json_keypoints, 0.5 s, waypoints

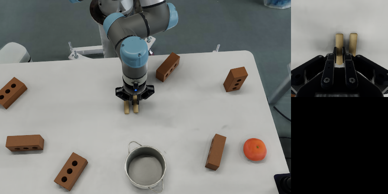R 405 275 19, 1 0 -100, 48 -88 0, 17. Camera 842 485 973, -43 -17 -88, -40 92 2
{"arm": {"points": [404.0, 274.3, 138.7, 396.1, 290.7, 18.7, 413.4, 258.6, 18.7]}}

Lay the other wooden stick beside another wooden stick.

{"arm": {"points": [404.2, 274.5, 138.4, 392.4, 297.3, 18.4, 416.9, 252.0, 18.4]}}
